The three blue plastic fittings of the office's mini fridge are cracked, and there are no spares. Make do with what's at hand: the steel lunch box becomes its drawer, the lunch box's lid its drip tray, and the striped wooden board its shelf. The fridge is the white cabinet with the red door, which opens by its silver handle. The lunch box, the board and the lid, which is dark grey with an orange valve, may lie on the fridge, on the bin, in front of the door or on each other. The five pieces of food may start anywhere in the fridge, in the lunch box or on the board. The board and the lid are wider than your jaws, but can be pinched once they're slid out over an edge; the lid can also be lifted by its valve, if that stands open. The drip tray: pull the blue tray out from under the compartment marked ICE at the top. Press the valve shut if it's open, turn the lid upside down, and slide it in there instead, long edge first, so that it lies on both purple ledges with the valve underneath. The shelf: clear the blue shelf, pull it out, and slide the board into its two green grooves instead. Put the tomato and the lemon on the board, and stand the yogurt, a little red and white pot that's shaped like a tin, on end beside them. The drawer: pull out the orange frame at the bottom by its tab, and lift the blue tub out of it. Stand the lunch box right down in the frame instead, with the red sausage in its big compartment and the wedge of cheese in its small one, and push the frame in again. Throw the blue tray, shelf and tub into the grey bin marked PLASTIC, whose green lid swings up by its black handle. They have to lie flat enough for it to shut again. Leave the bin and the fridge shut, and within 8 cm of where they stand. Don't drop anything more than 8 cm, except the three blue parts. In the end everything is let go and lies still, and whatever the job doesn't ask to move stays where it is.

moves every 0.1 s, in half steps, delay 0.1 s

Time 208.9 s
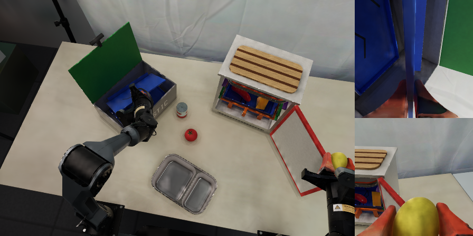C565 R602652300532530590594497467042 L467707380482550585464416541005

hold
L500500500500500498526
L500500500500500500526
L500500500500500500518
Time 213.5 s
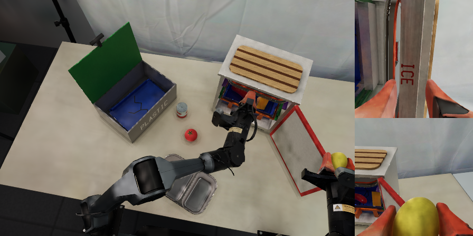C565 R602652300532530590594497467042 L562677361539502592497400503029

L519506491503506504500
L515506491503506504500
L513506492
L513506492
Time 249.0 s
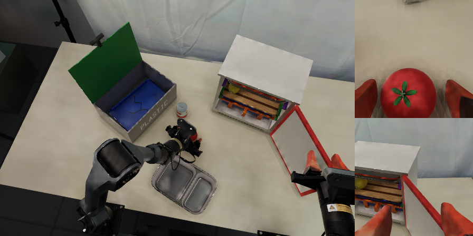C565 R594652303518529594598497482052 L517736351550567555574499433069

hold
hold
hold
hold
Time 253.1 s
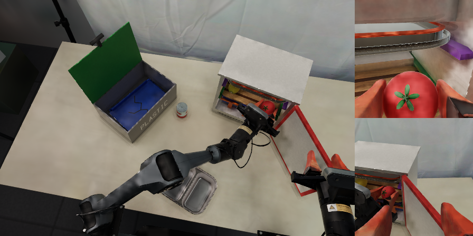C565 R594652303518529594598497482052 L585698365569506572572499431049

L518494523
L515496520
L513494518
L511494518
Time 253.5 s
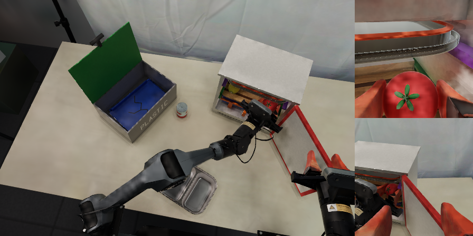C565 R594652303518529594598497482052 L588699368569506572572500431049

L511492518
L511492516
L509492515
L504490510
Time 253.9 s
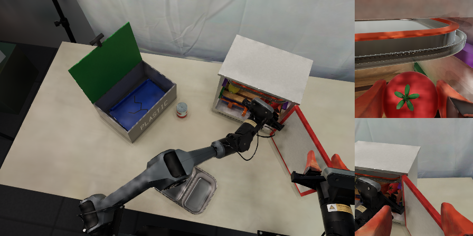C565 R594652303518529594598497482052 L590700371569506572572500431049

L501490506
L499486504
L499486504
L499486504
L501486504
L500488502
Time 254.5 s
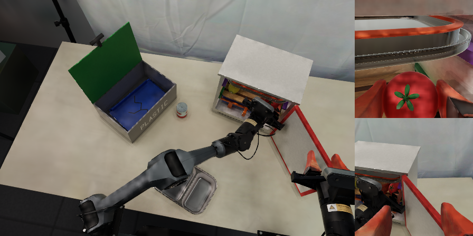C565 R594652303518529594598497482052 L591700371569506572572500431049

L500490502
hold
hold
L500498500500500498514
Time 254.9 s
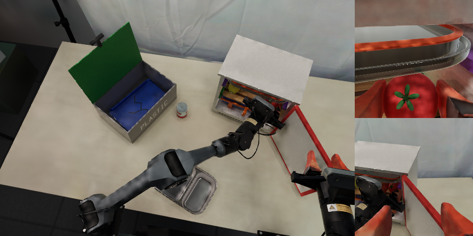C565 R594652303518529594598497482052 L591699371569506572572500431049

L500498500500500498510
L500500500500500498505
hold
hold
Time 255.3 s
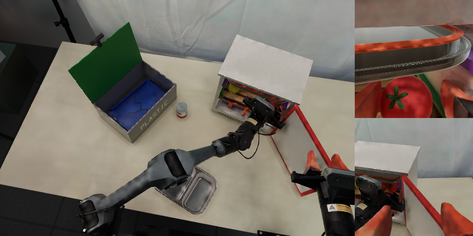C565 R594652303518529594598497482052 L591699372569506572572499431059

hold
hold
hold
hold
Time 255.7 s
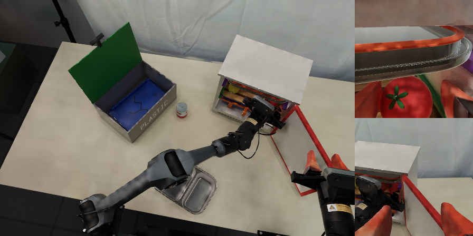C565 R594652303518529594598497482052 L591699372569506572572498431059

hold
hold
hold
R500500500500500502512 L481502483
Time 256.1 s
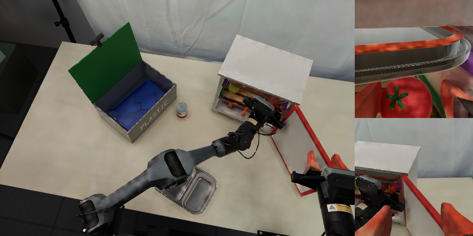C565 R594652303518529594598497482052 L591699371569505572572499431059

R500500500500500500512 L464504463
R500500500500500500507 L450498445
L447488434502502500500
L462482441
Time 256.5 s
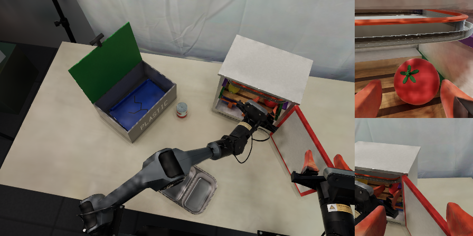C565 R593652303518529594598497482063 L582700366568507573573500432059

L457476446
L447474450500502498500
L442474455
R490510528503494504500 L441464473495502497500
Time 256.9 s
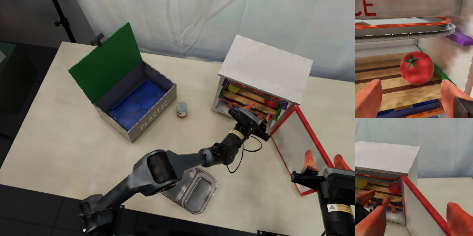C565 R594652303518529594598497482063 L574697359568507573573500432059

R481518556503488506500 L440456490
R474524575505484507500 L435450501494502499500
R481520558505488503500 L448464506
R477522555507488503500 L446472507494500501500
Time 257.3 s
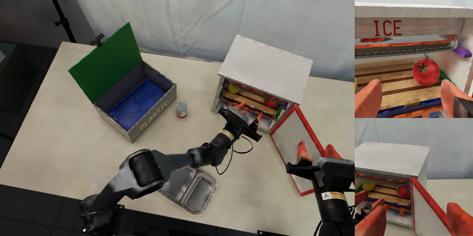C565 R591655312511529595599501488063 L564689358569507572573497431059

R467528558507486503500 L440476504492500503500
R458534568507484505500 L430474505490500504500
R468526550507488503500 L446480505492500503500
R465530544507490503500 L443482501494500503500
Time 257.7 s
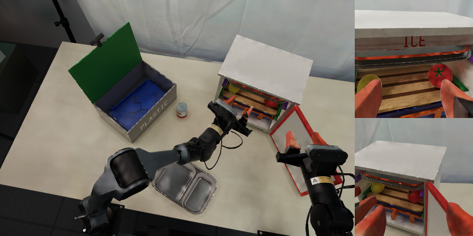C565 R586660322503528596600503496063 L554684360568510573573495432059

R457536544507488503500 L437484496492502503500
R447544549505486503500 L424482496490500504500
R459532535504490501500 L443486497492500503500
R454532530504490501500 L440492494492500503500
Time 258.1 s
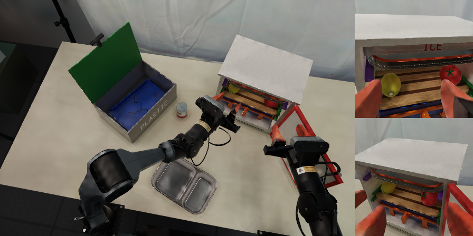C565 R579667329496527596600503503063 L544680360568512573574494433059

R446542529504488501500 L433496489492500503500
R436548529506486501500 L421496487491498506500
R453536520506490501500 L441496489492498503500
R452536516506490499500 L441500485492498503500
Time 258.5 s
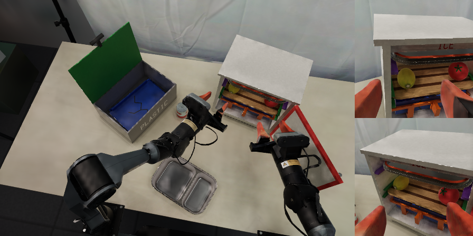C565 R570675334489527596599504510063 L533678359567515573574492434059

R444538515506488499500 L432506483491498506500
R432548515508486497500 L419508479489498506500
R449536510506490497500 L441506483491498506500
R450532514508492497500 L441506483492496503500
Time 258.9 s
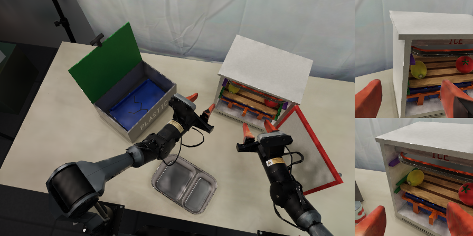C565 R561682337483525595599502517063 L522677357565519573576491435059

R442534520508490497500 L432506483493494505500
R431540526507488495500 L420508481491494506500
R448528517508490497500 L439508486491496506500
R447520525510488498500 L439506488490494504500
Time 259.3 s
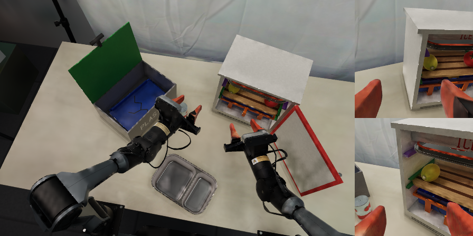C565 R553690341480525595598498521063 L511676354562522575578490438059

R441516536510488500500 L431502489493490505500
R428522544510484498500 L419500489493488505500
R442512530508488499500 L440502490493492505500
R444516529508488501500 L440498492493490505500
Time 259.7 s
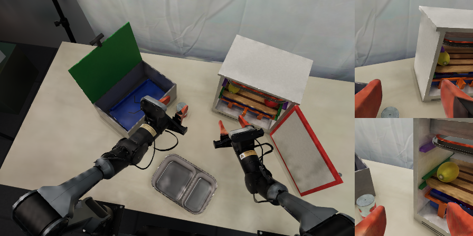C565 R545695348476524594596496526063 L499674353558525578581490443059

R441522536509486503500 L432494495493488505500
R434530543509484503500 L420488495493484507500
R446518529509486503500 L440496496495488505500
R445522525509486503500 L440496492495488505500
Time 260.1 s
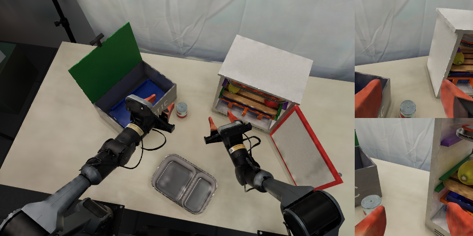C565 R538702354471522593595495531063 L488671353551527582586491449059

R441530526507486505500 L433494489495486505500
R434540529507484505500 L421488489493482507500
R446528519505486503500 L441494489493486505500
R446530515505484505500 L441496485493486505500
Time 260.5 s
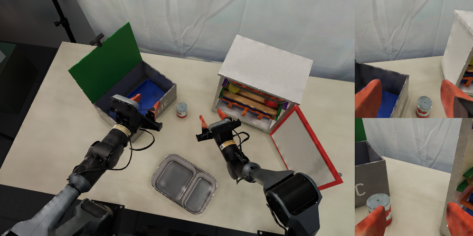C565 R531710360466521591593496536063 L477668352543529585590492457059

R443538513505484505500 L436490480495486505500
R436550515505482507500 L425484476495482505500
R448534506505484505500 L444490481497488505500
R450536502505484507500 L445494477495488505500
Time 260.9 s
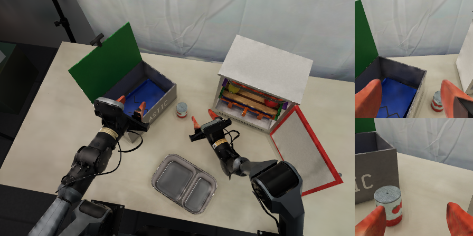C565 R524719363459521589591497542063 L466666349534532589594494466059

R448542503505484507500 L440492469495484505500
R441554502503482508500 L431490463495482505500
R451540498503484506500 L448494470494486503500
R467514495503490506500 L448496466494484503500
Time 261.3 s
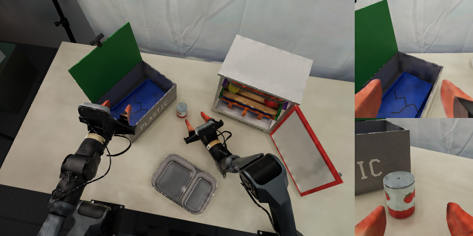C565 R518730364454520586588498548063 L455664345524534591597497476059

R479492493505494505500 L445496460494482503500
R483484495505494505500 L438494455495478505500
R485484494505496505500 L454498465495484505500
R485486494503496504500 L460500468496486503500
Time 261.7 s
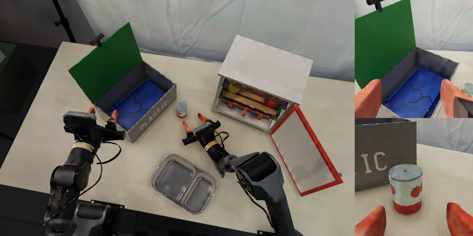C565 R517730364452519586587499549063 L446662338513535593599499486059

R487486494503496504500 L467502471496486501500
R489488494 L473502470496488501500
R491488497 L477504473496490501500
R495490497 L480506479496492501500
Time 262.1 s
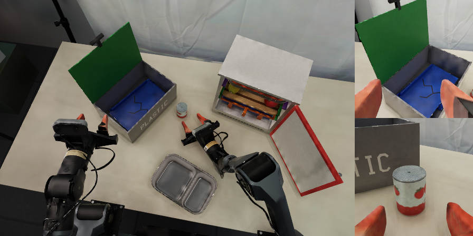C565 R516730364451518585587500550063 L441662334506536593600500494059

R498492498 L483504483496494501500
R500494500 L487506484496496501500
L491504485496496501500
L494502487
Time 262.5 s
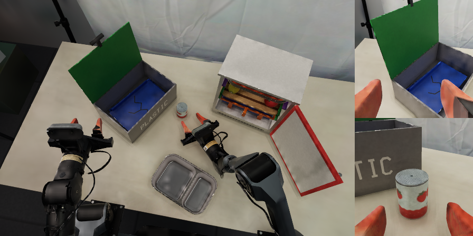C565 R515729364451517585587500550063 L437662331501537593600502499059

L494502487498496498500
L496500490
L503500493
L506500497
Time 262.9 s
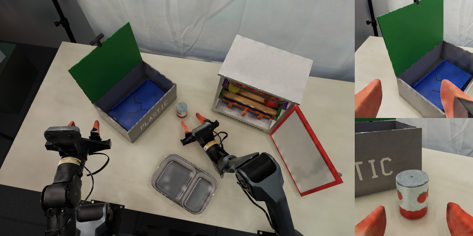C565 R515728364451517585587500550063 L436662330498537593600501501059

L506500499
L504502499
L504502499
hold
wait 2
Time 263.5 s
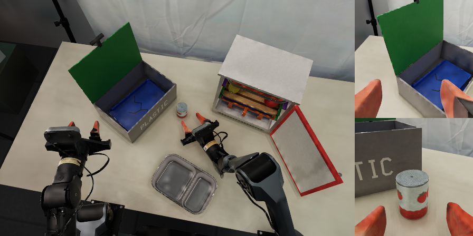C565 R515728364451517585587500550063 L436663329498538593600501501059

hold
hold
hold
hold
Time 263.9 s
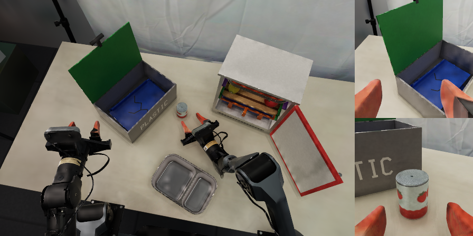C565 R515729364451518585587500550064 L436663329499538593600500501059

hold
R484506523
R468510542
R462512551
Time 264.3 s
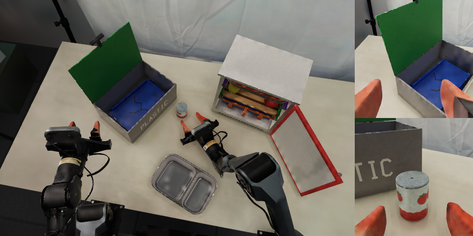C565 R513728366450516585586500550064 L436663329499538593600500501059

R470518539
R479520534
R483520531
R484518529
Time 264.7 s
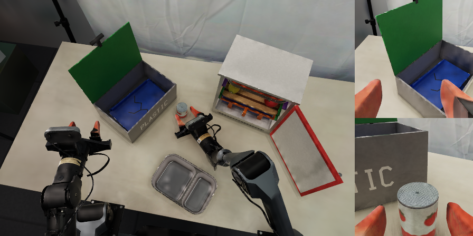C565 R508729372450516585586500551064 L436663329499538593600500501059

R488516526
R491514522
R491512520
R493512519
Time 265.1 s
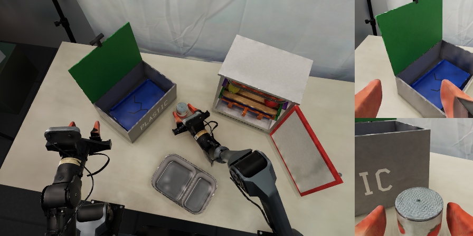C565 R506730375450517585586500551064 L436663329499538593600500501059

R491512520
R493512517500500498500
R496514513
R499512508
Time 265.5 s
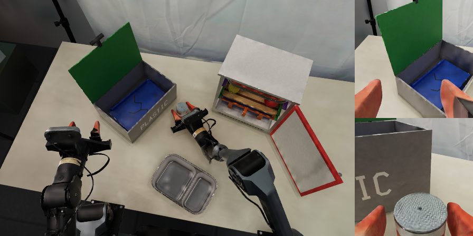C565 R505730378450516585586500551064 L436663329499538593600500501059

R499512504
R498510502
R499510504
R499510504
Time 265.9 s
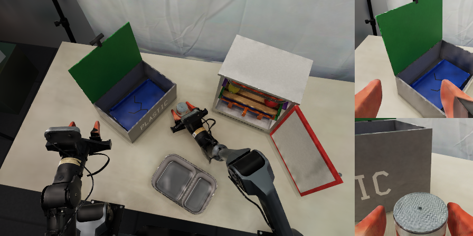C565 R505731378450517585586500551064 L436663329499538593600500501059

R498508502
R500504500
hold
hold
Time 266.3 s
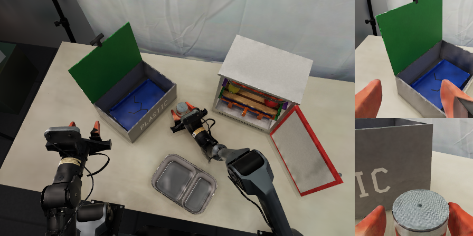C565 R505732378450517585586500551064 L436663329499538593600500501059

hold
R500500500500500500495
R500500500500500500495
R500500500500500500491
R500500500500500500491
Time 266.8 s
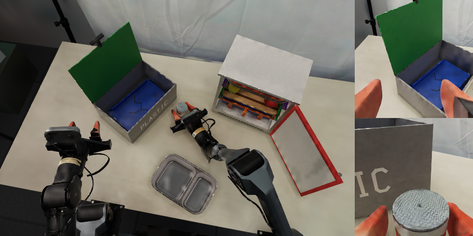C565 R505732378450517585586500551056 L436663329499538593600500501059

R500500500500500500491
R500500500500500500491
R500500500500500500491
R500500500500500500491
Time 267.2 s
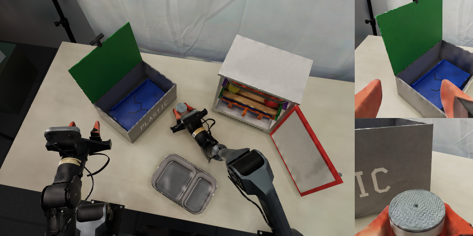C565 R505732378450517585586500551044 L436663329499538593600500501059

R500500500500500500491
R500500500500500500495
R500500500500500500495
R510458498500506500495
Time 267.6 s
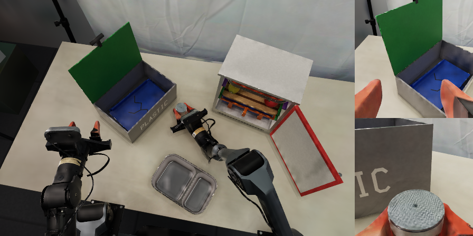C565 R505732378450517585586500551044 L436663329499538593600500501059

R520416497500512502506
R549392488503526504500
R574390482503538508500
R596410468499546506500
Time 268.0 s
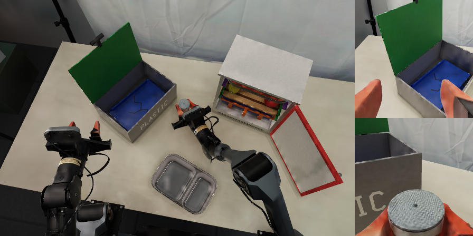C565 R511718377459516590591500542044 L436663329499538593600500501059

R609424462497548505500
R605440462497544505500
R598452466499540504500
R590460467500536502500
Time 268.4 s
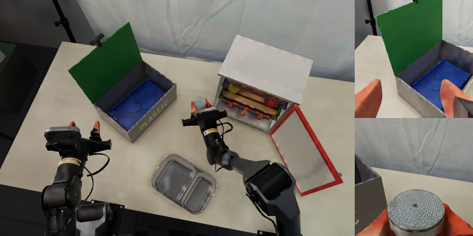C565 R526708371482518597598502518044 L436663329499538593600500501059

R590464469500534502500
R590466471502534502500
R592468471504534501500
R595470472504534499500
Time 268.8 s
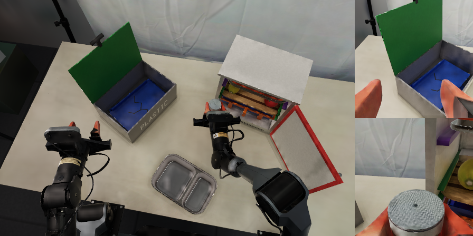C565 R539703366499518598600502500044 L436663329499538593600500501059

R597472472506536497500
R595474472506534497500
R602476477506536497500
R605478483506536497500
